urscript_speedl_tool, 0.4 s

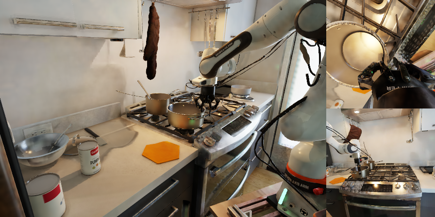R 240 367 986, 0 100 1, 96 0 -29, 39. Camera 481, 0 33 95, 100 -1 0

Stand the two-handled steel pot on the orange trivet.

speedl(in_tool([0.002, -0.001, -0.001, 0.00, 0.00, 0.00]), a=5)
rq_move(255)
